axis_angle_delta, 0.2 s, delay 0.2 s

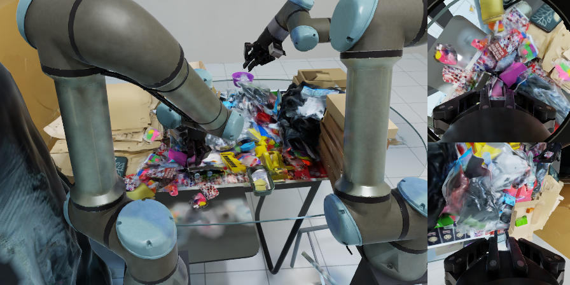R 712 -55 234, 32 46 -83, -13 89 44, 20. L 421 178 46, 10 7 -99, 85 52 12, 39. Camera -465 227 784, 79 -10 -61, -13 -99 0

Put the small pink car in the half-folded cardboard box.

right position: 0.0 0.0 0.0; rotation: 0.92 -0.32 0.23 0.1; gripper: 2.0
left position: 0.1 0.1 -0.7; gripper: 0.0
